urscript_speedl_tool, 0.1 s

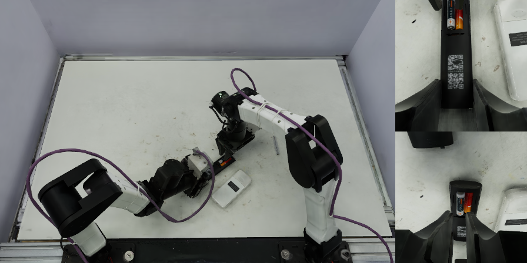R 90 904 459, 5 100 0, 62 -3 -78, 15. L 11 928 388, 70 46 54, 61 0 -79, 40. Camera 947, 0 86 51, 100 0 0

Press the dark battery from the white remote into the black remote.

speedl(in_tool([0.000, 0.000, 0.000, 0.00, 0.00, 0.00]), a=5) # right
rq_move(255) # right
speedl(in_tool([0.000, 0.000, 0.000, 0.00, 0.00, 0.00]), a=5) # left
rq_move(199) # left
